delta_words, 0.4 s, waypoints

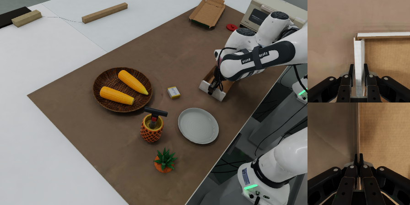R 562 722 784, -6 100 -8, -79 0 61, 4. L 393 735 669, -1 100 1, 61 0 79, 21. Camera 761, 11 79 61, 99 -13 0

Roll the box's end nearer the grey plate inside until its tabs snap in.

R down 4 tipnear 1 cw 2 tipright 1 open 26 L left 2 down 1 away 6 tipnear 4 tipleft 2 close 21
